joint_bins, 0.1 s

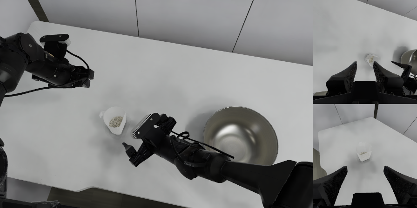R joints 61 112 -56 14 -14 -12, 255 118 109, 41 66 -63, 83 -55 -3, 100. L joints 9 89 -67 -20 60 15, 339 294 207, 23 -24 -94, 2 -97 25, 47. Camera 4 31 853, 42 6 -90, 15 -99 0

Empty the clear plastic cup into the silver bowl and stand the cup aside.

128 131 128 127 124 127 255 128 128 128 128 128 128 115
